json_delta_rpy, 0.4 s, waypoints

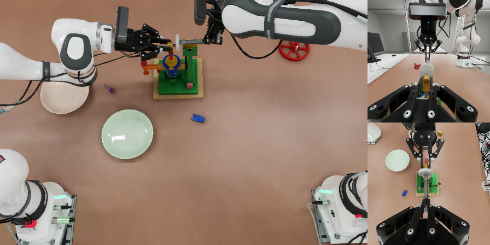R 486 -63 270, 3 29 -96, 100 -1 3, 12. L 487 72 242, -1 -97 -25, -100 1 1, 25. Camera -66 13 1039, 33 1 -94, -2 -100 -2

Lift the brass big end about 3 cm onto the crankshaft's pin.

{"right": {"position": {"x": 3.1, "y": 0.1, "z": 0.4}, "rotation": {"roll": 0.7, "pitch": 0.0, "yaw": 0.4}, "grip": 0.00}, "left": {"position": {"x": 2.0, "y": 0.9, "z": 0.5}, "rotation": {"roll": -0.1, "pitch": 0.0, "yaw": 0.1}, "grip": 0.00}}
